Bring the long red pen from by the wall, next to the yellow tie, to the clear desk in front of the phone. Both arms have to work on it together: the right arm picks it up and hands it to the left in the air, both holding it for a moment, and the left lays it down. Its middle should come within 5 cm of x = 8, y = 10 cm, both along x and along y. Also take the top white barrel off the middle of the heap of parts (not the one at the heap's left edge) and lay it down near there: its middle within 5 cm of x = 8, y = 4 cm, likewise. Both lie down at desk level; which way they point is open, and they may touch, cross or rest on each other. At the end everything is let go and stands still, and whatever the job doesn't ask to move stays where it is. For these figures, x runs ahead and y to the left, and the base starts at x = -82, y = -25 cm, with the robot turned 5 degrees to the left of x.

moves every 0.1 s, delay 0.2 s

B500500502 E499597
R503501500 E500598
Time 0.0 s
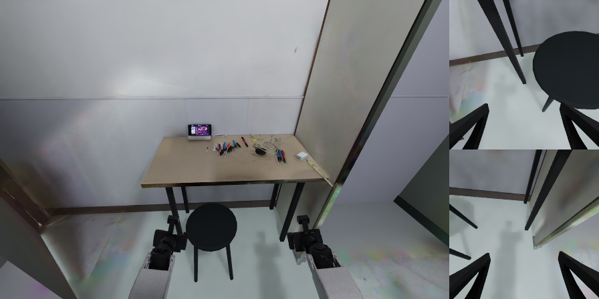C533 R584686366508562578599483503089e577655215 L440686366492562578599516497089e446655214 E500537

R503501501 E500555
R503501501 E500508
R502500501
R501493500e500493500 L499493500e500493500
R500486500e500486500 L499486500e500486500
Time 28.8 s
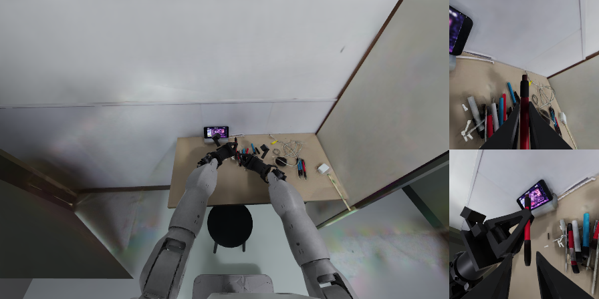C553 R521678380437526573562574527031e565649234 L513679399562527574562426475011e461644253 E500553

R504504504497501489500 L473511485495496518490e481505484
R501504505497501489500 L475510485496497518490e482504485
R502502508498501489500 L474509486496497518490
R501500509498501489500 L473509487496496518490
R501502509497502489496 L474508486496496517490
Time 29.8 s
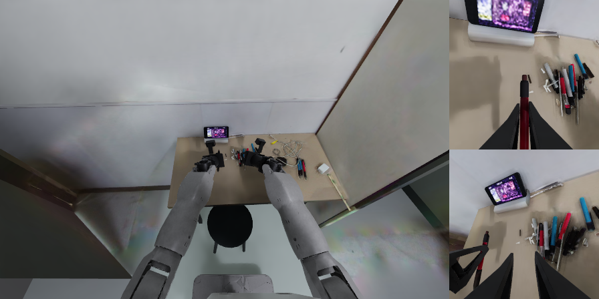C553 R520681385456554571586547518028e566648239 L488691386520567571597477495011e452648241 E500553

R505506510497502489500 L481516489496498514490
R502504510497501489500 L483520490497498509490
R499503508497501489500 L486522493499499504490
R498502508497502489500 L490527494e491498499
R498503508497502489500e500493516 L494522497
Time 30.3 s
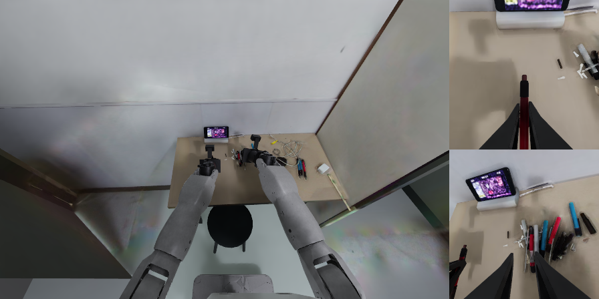C553 R523684390469565569594530513028e565646246 L479699381501573568600498500011e450648239 E500553

R498504508497501490500e503493517 L497515499
R501503508497500490495 L499508501
R509503509497502488495 L499505501
R505505508498502489500 L500501502500499500515
R500507507498501491500 L499501501500499500515
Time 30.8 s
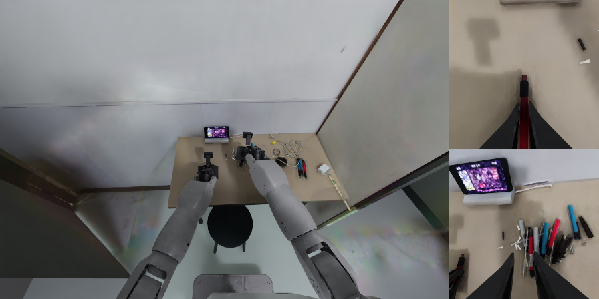C553 R523685393484573566599513510023e563644253 L477707379501573568600499500011e448648239 E500553

R496510507498501493500e500492515 L498486499500500499513
R499511508498501494500e502491516 L495471497
R503509508499501497500 L486466493501500499507
R509510506500502497500 L475471489501500500507
R506511502 L470480485e471498484
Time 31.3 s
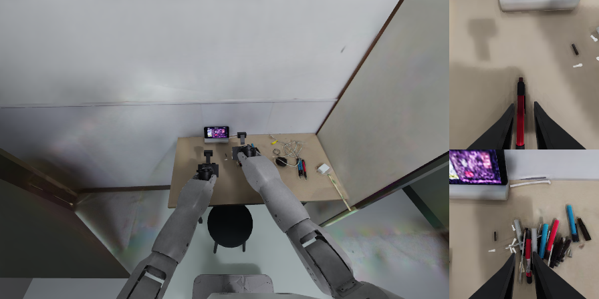C553 R519690396492576564599503510023e562641259 L477699379502573569600498499027e446648237 E500553

R504513500 L472483484499500500507e470497485
R503512500e507497505 L475484486500500500507
R502509501e508496505 L480486488
R505506502 L485487492
R509505503 L490490494
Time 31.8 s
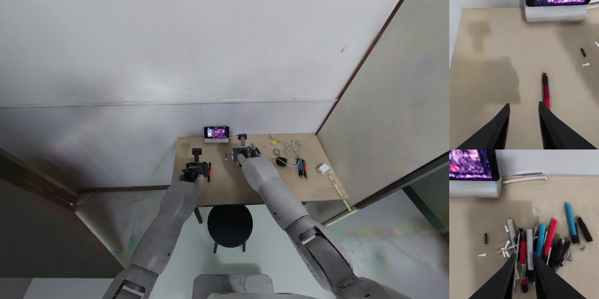C553 R519696396493577564600502510023e562640261 L463691373501573569600500500036e435648231 E500553

R506503501 L492491495e482494498
R504502500 L493492495e480494499
R503501500 L489492497
R503501500 L488491499
R503501500e507497503 L493492498
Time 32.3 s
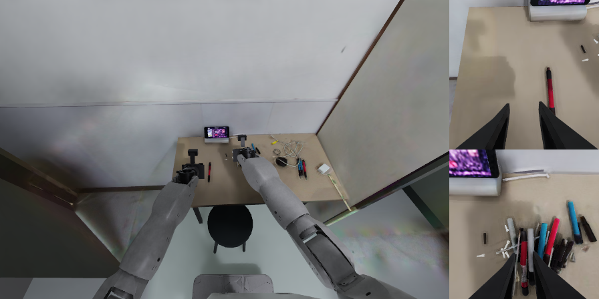C553 R520697396494577564600501509023e563640262 L460689370501574568600499499036e429646228 E500553

R503500500e508497503 L495494496e484494500
R505499501 L496496496e481493501
R502498501 L494496499
L494494502
L498495502
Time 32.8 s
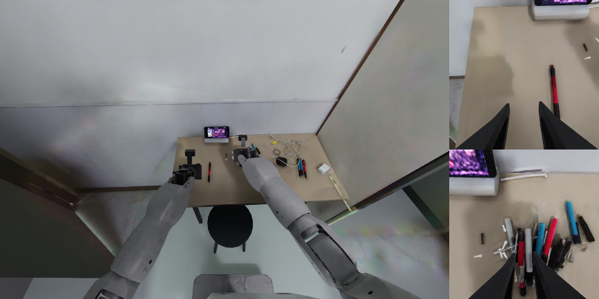C553 R521697397494577564600501508023e565639262 L458688367501575567600499499036e424645228 E500553

L501496501
L500497501
L500496501
L500497501
L501498500
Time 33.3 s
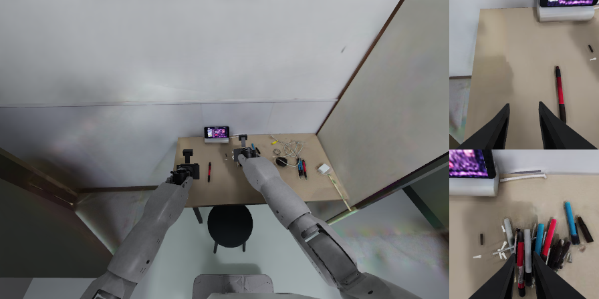C553 R521697397495577564600500508023e565639262 L457687368501574567600499499036e423645227 E500553

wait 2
R503507499500498500500
R506514499
R508517499
R506516499
R499510500
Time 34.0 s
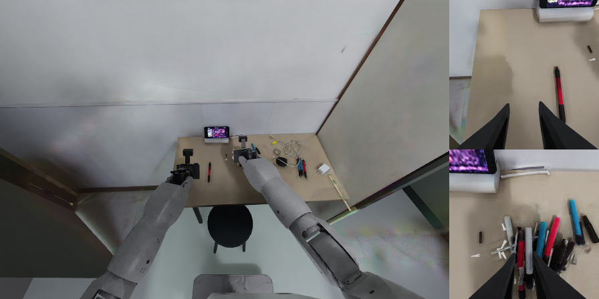C553 R523701396494577564600501509023e566639263 L457687368501574567600499499036e423645227 E500553

R498506501
R499501501500499500478
R499499501500499500478
R499498501500499500491
R498498501500499500492
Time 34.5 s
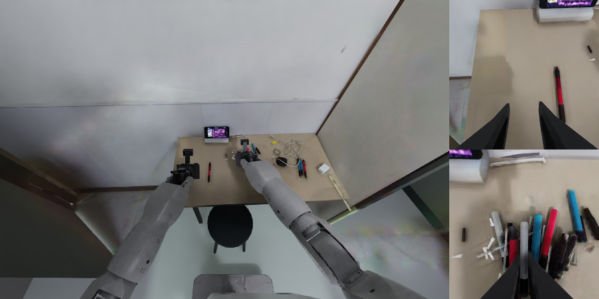C553 R524705396493577564600501509009e566639263 L457687368501574568600499499036e423645227 E500553

R498498500500499500492
R498498500500500500492
R499489500
R499480499
R498484499
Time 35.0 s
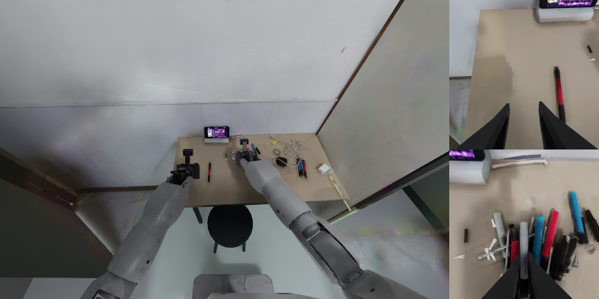C553 R524705396494577563599500510009e566639263 L457687368501574568600499499036e423645227 E500553

R500493500
R502500499
R502502498
R502502498
R502501499
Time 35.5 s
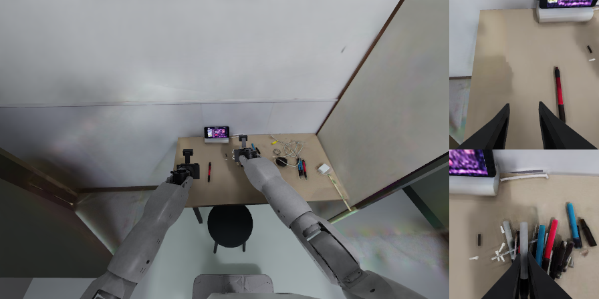C553 R522699398493576565599500511009e567639263 L457687368501574568600499499036e423645227 E500553

hold
hold
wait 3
R497483498
R496468496
R482472489500495500492
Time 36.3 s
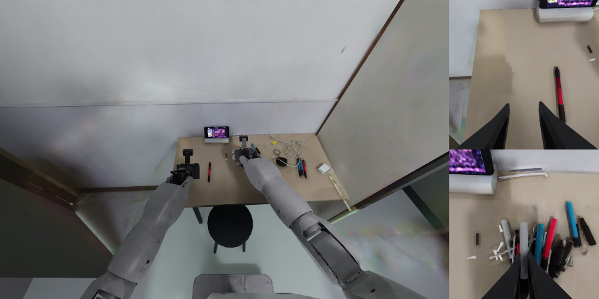C553 R523699396494577563599500510009e567639262 L457687368501574568600499499036e423645227 E500553

R471486482499491500492
R469496478498489500492
R470502475497490499492
R473502476498491499492e510500496
R471499478499491500492e511499499
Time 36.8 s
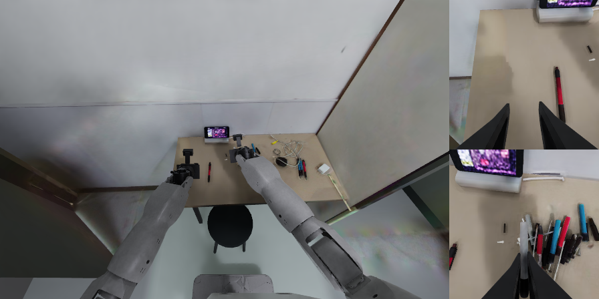C553 R511692388486579560597501523009e569641259 L457687368501574568600499499036e423645227 E500553

R484497488500494500492
R485496490500494499492
R478497485499492499492
R470499479498490499492
R480497487499494500492e508495506
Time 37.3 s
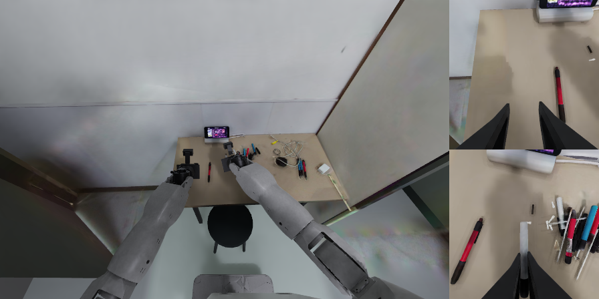C553 R501695378479581555594500535009e571641258 L457687368501574568600499499036e423645227 E500553

R485503493500496500492e507495507
R489507497501497500492
R494510499
R494507497
R494507498e504495507
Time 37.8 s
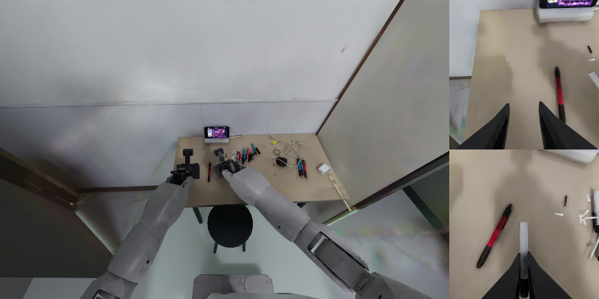C553 R493699372476582551591501542009e572641259 L457687368501574568600499499036e423645227 E500553

R494507500e505494509
R497507502
R502502507
R501500505
R498501503
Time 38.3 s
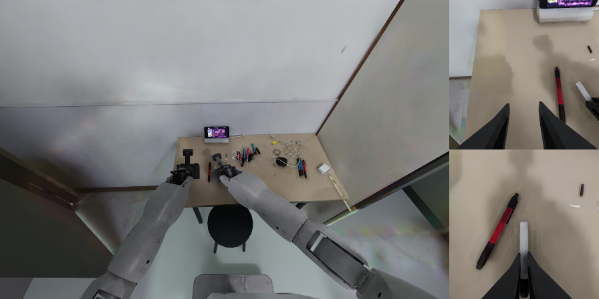C553 R490704369475583551590501543009e573640260 L457687368501574568600499499036e423645227 E500553

R498502503e504495507
R499503503e504494508
R499500504
R501498505
R501497504
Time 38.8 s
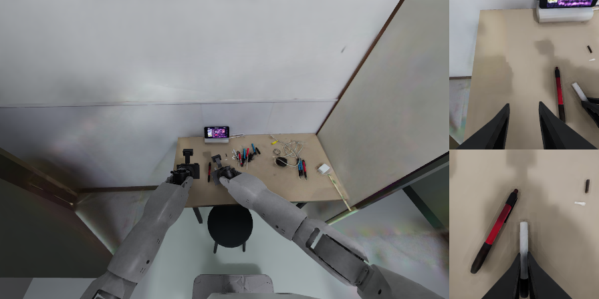C553 R490707369475582551590501543009e573639262 L457687368501574568600499499036e423645227 E500553

R499496503
R499495503
R499496503
R499496503
R499496503
R499497501
R499498500
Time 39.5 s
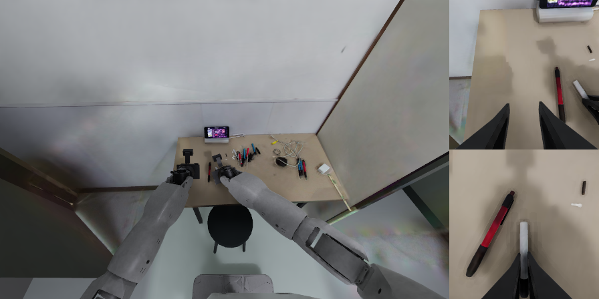C553 R490707370475582551590501543009e573639262 L457687368501574568600499499036e423645227 E500553

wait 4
R500499500500499500517
R500499500500499500517
R501498501500500500515
R502498501
hold
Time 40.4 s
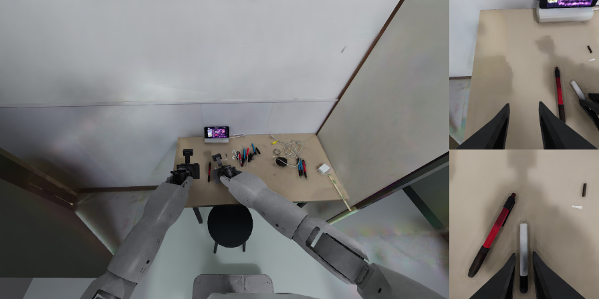C553 R490707370474582551590501543024e573639262 L457687368501574568600499499036e423645227 E500553

hold
hold
R502482498
R504465495
R512454483501499501511
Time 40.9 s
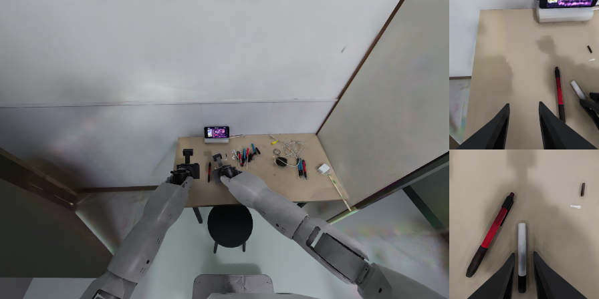C553 R491706370476582551590500543024e576639261 L457687368501574568600499499036e423645227 E500553

R520455472500500501511
R522468469499500500512
R518482470498499500507e534497489
R508492481e524494499
R506495495
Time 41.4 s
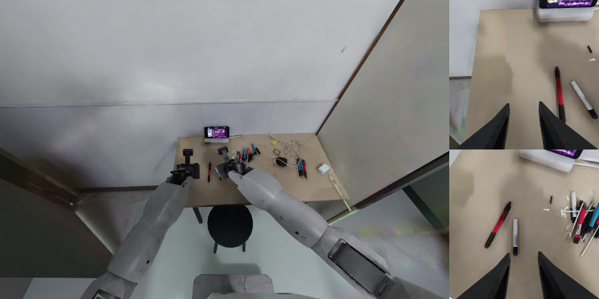C553 R498685361475582552590501543039e586640256 L457687368501574568600499499036e423645227 E500553

R505494507
R498496502
R498499499
R499500498
hold
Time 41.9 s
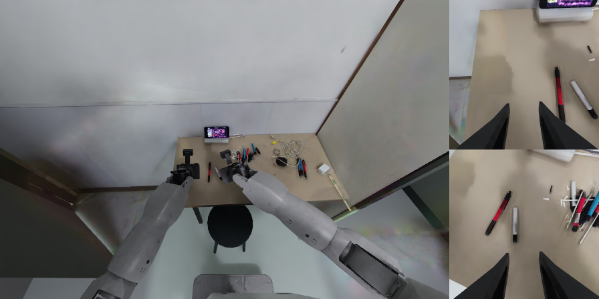C553 R500685360475582551590501544039e591639255 L457687368501574568600499499036e423645227 E500553

hold
hold
hold
hold
hold
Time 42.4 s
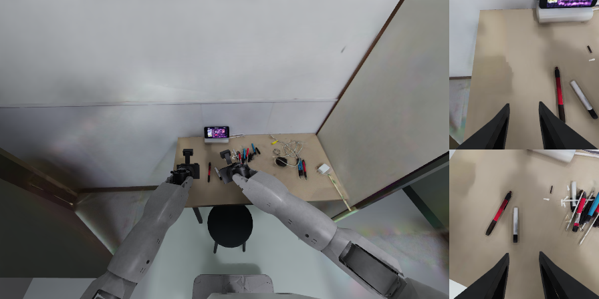C553 R500685360475582551590501544039e591639255 L457687368501574568600499499036e423645227 E500553

hold
hold
hold
hold
hold
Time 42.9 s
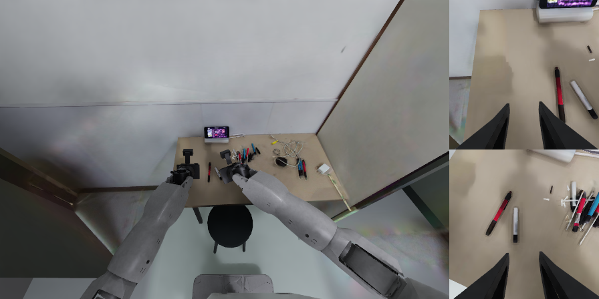C553 R500685360475582551590501544039e591639255 L457687368501574568600499499036e423645227 E500553

hold
hold
hold
hold
hold
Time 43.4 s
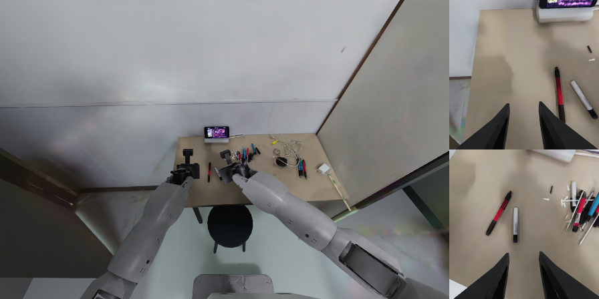C553 R500685360475582551590501544039e591639255 L457687368501574568600499499036e423645227 E500553

done
